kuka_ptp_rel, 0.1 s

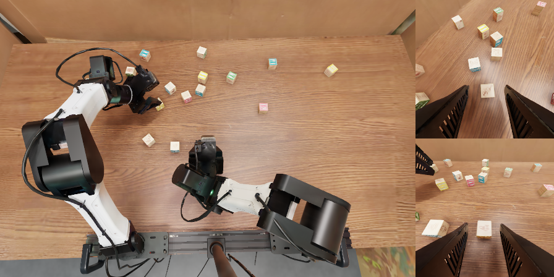R joints 63 111 46 10 51 47, 292 35 53, 87 0 -50, 0 -100 0, 55. L joints 8 121 83 -31 39 61, 468 206 78, 36 -60 -72, -87 -50 -2, 56. Camera 66 33 790, 32 -1 -95, -3 -100 0

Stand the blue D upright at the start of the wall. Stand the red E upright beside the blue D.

R: PTP_REL {A1 -0.17, A2 -0.34, A3 -0.21, A4 0.06, A5 -0.26, A6 -0.39}
R: GRIP(56.1)
L: PTP_REL {A1 1.30, A2 0.60, A3 -2.49, A4 3.81, A5 3.85, A6 -0.10}
L: GRIP(55.6)
